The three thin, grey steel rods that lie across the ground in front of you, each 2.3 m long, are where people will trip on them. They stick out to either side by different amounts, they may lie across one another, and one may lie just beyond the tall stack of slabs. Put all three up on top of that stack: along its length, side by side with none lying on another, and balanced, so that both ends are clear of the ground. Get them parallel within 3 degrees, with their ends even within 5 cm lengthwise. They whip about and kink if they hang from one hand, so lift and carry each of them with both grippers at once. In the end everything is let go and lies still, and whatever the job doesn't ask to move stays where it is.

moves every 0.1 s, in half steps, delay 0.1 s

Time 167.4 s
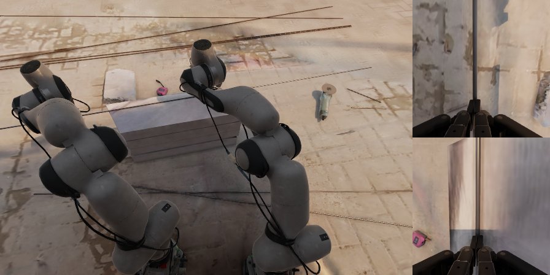C556 R498727472495598520523521405005e556661351 L352728436496598519477480595005e427643329

R503516492
R503516492
R503516492
R503514492498502498517 L502498500500500500518
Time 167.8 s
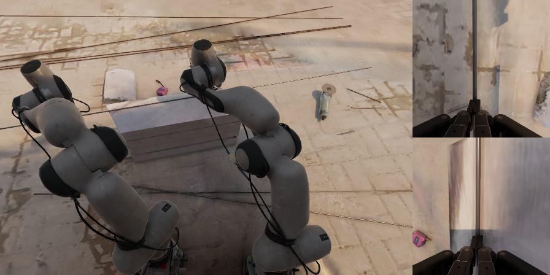C556 R497727472495598520523521405005e556661351 L352728436496598519477480595006e427643329

R503510492498502498517 L502496500500500500518
R503510492498502498516 L502496500500500500516
R507512485494502499507 L491494495500498502506
R510514483494504497500 L485492489
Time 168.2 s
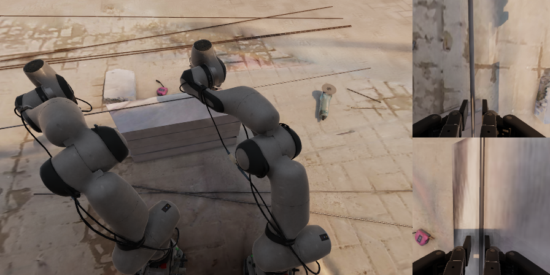C556 R497727473494597522523523405022e556661351 L354728438497598519479481596023e427643329

R510514483494504497500 L481492488
R510514483494504497500 L481492486
R510514483494504497500 L485494487
R510514483494504497500 L491494493
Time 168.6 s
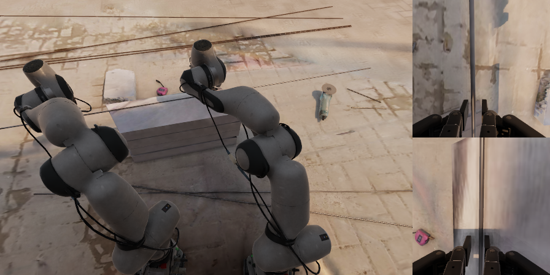C556 R497727473494597522523523405022e556661351 L352728436496598519478480595022e427642329

R511514485494504497500 L498496496
R511514485494502497500
R509514485494502497500
R509514485494502497500
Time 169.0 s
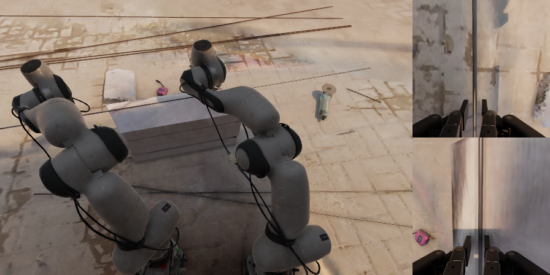C556 R497727473494597522523522405022e556660350 L352727436495598519477480595022e428642328

R509514485494502497500
R509514485494502497500
R509514485494502497500
R511514485494502497500
R509514485494502497500
R509500485494502497500 L500486502
R511484485494502497500 L500472502
R520454476494502497500 L518446496
R531424471494502497500 L533424489
R571420447 L579432468
R609430423 L620450450
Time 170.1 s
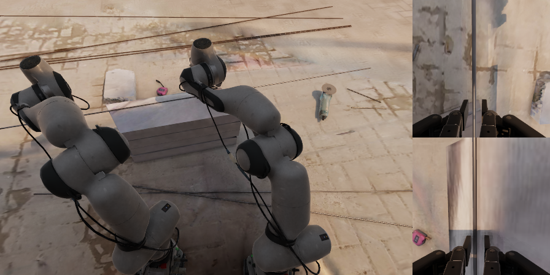C556 R498722469495598520522520405022e558656347 L354719435494598520478479595022e432639325

R647454395496504498500 L656476433495504494500
R667472379496506498500 L677494419493508495500
R674484369498508498500 L682500412493508495500
R674488363498508496500 L682500410496508496500
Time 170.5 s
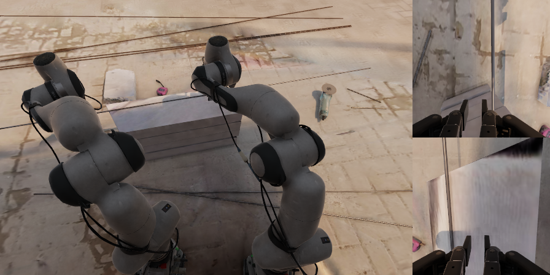C556 R520717453495599515518516403022e567642330 L380716426496599516481483597022e448632315

R670488363500508496500 L678500412498508498500
R666486365500508498500 L677498415498508498500
R662488370502508500500 L673504417498508498500
R659492374502506500500 L673510419498508498500
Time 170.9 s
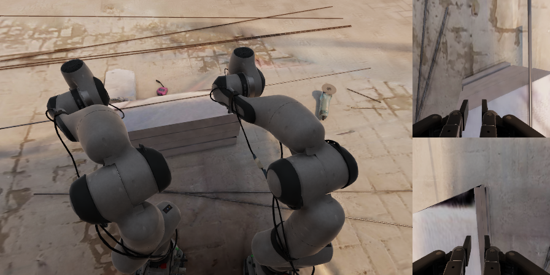C556 R541718436498599512513512402022e572633313 L403717416497599514486486598022e463629304

R653506381502506500500 L669524421498508498500
R648518385502506502500 L669536421498508498500e584518393
R640538392502506502500 L664554426498510498500e569522399
R635552398504506502500 L658566430498510496500
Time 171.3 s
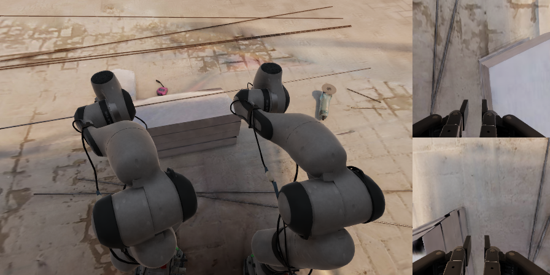C556 R566725415499600508507508401022e574629294 L431724403497599510491490599022e477631289

R629564405504506502500 L649578439500510496500
R624570410504504502500 L643586444502510498500
R622572414504504502500 L642590448502510498500
R621572418504504500500 L642590450502510498500
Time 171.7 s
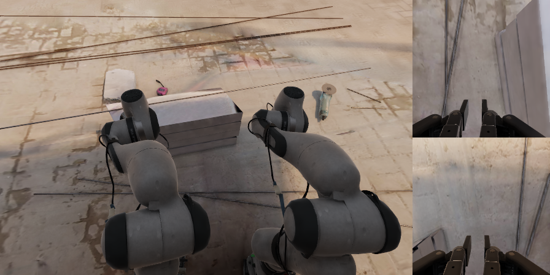C556 R583738400499600506503506400022e575629285 L449737394498600507495493600022e482634280

R623572420502504500500 L642588452500510498500
R625572422502504498500 L642586454500510498500
R631572425502504498500 L644586456500510498500
R636572427502504496500 L648586455500510496500
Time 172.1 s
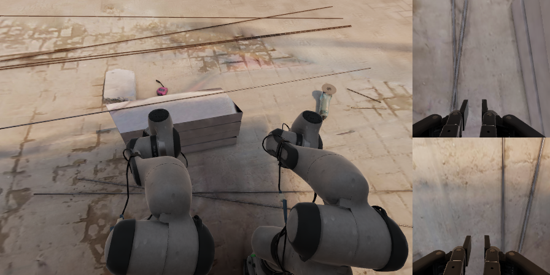C556 R600754385497600504497504400022e577629281 L469752385497600505500495600022e483636274

R638574426501504494500 L650588455500510496500
R640576428501502494500 L655592457497510494500
R642582430499502494500 L661596458495510492500
R646586432497502494500 L667600458493512491500
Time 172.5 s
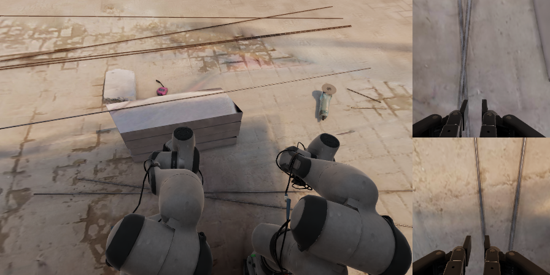C556 R616768370497600503491503400022e579629283 L487766376495600505505495600022e483635275

R650590431495502494500 L672602455491512489500
R654592431495502492500 L678604453491510487500
R654592431493502493500 L680602452488510485500
R654592433493502493500 L679596457487508485500
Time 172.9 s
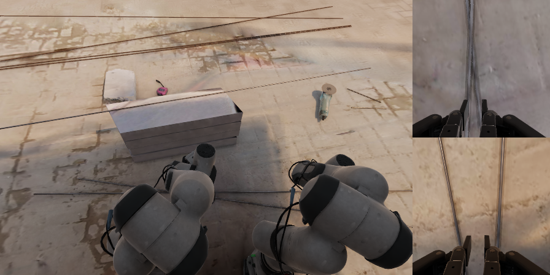C556 R633782355497600502486502401022e586629293 L504782368491599506512496599022e481633288

R641580446495500494500 L674578467486504479500
R633570459495496494500 L672566475488500475500e397528781
R616552479497494492500 L656560477488496475500e423540743
R602538490497492492500 L638560473488496479500e457548701
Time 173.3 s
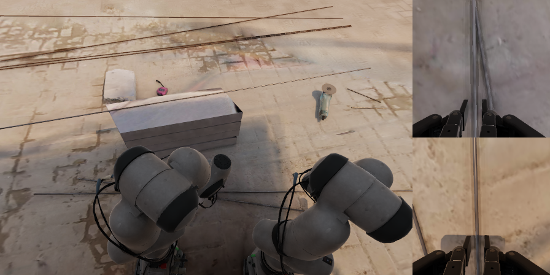C556 R646794343497600500483500401022e595632306 L520790364495600505516496599022e475632314

R579520506499492494500 L606552474487494485500e482546650
R562508520499492494500 L573538485489494489500
R553498527501494494500 L547516507493496493500
R549494531501494494500 L532502523
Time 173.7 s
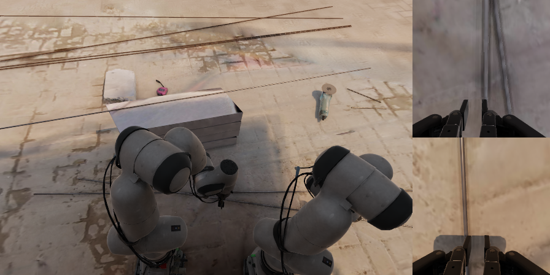C556 R649797341498600499484498401022e598634311 L528796358499600499514501599022e472635328

R547492530502494496500 L527496528
R547492530502494496500 L529496525
R541494526502494496500 L526498520
R530498517 L517500510
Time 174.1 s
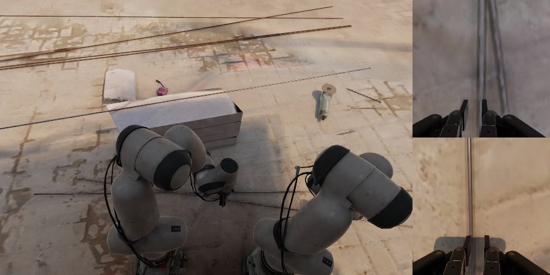C556 R653796344500600500486500401022e599635312 L531795361500600501514499599022e471636330

R517500508 L508504501
R506500501 L500504498
L496502498
R494498499 L496500498
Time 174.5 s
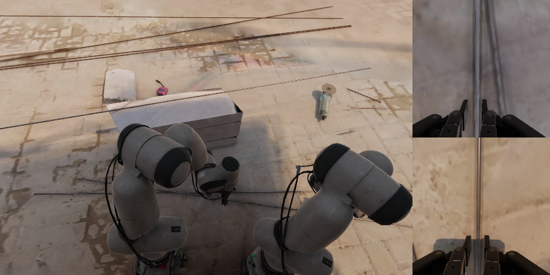C556 R656797345501600499487499401022e600636314 L532796361501600499513501599022e472637332

R494496501 L494498501
R494496501 L494498501
R496496500 L494498501
R496496500 L496498502
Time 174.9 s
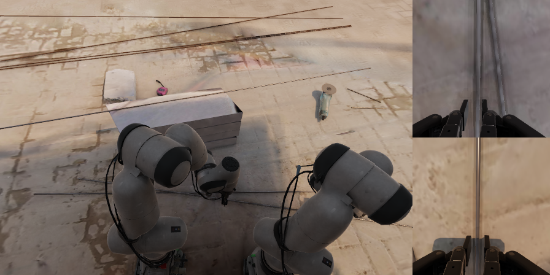C556 R656797345500600499487499401022e600636314 L532796361501600499513501599022e471637332

R498496500 L496498502
R498496500 L498496502
R498496500 L498496502
R498496500 L498496502
R498496500
R498496500
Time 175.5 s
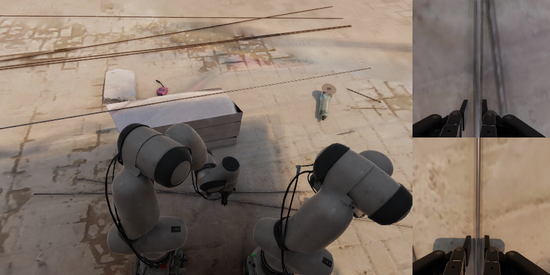C556 R656796345500600499487499401022e600636313 L532796361501600499513501599022e471637332

R498498498
hold
R498500496
R496500496
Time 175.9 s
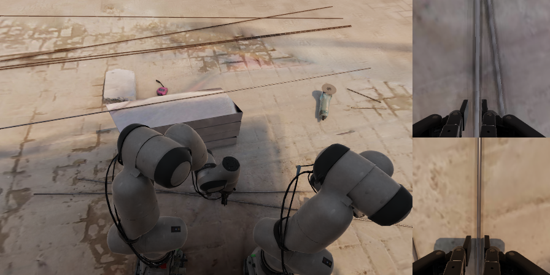C556 R656796345500600500487500401022e599635313 L532796362500600500514500599022e472637331

R496500498
hold
hold
hold
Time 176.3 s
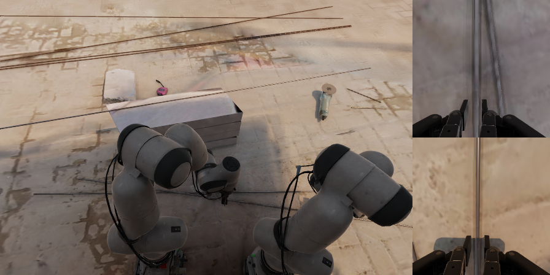C556 R655796345500600500487500401022e599635313 L531796362500600500514500599022e472637331

hold
L498502496
R500510502 L498510498
R500518502 L498516500
R500528502 L500526502
R504540500 L504534500e529518527
R510544497 L512538495e535520529
R514548495 L520538494
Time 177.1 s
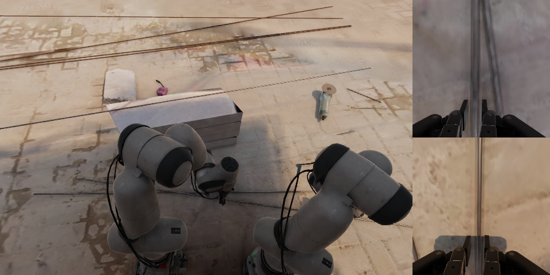C556 R653798345498600501487501401022e600636314 L529798363498600501514500599022e473637332

R516542496 L522532496
R518536500 L520528498
R518528504 L518524502e530516517
R521522506 L518522502e531514511
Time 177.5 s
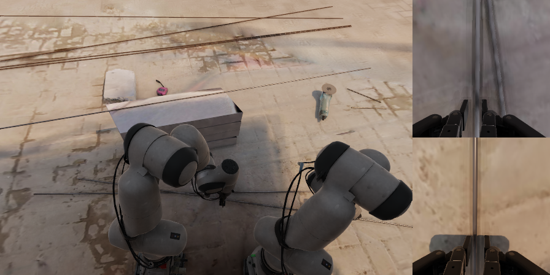C556 R653801344498600500487500401022e602638317 L529800362498600501513500599022e476638333

R521520506 L518520500
R520518504 L518516498
R520518504 L514514501
R518516504 L512514503
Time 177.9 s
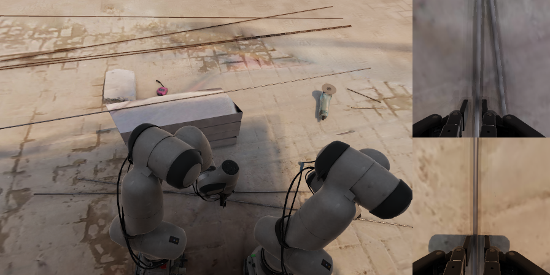C556 R653802345499600500487500401022e603639318 L530801361499600501513500599022e478639332

R516516502 L511512505
R510512503 L510512503
R506508501 L508512499
L506508499
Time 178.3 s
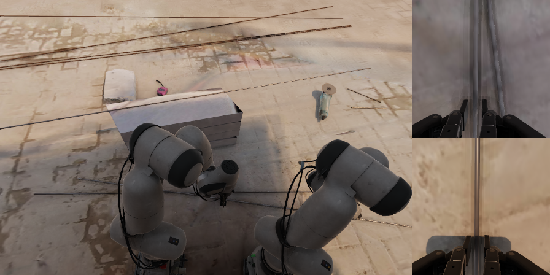C556 R655804345500600499487499401022e605640320 L531802362500600500513500599022e479640333

L504506498
hold
hold
hold
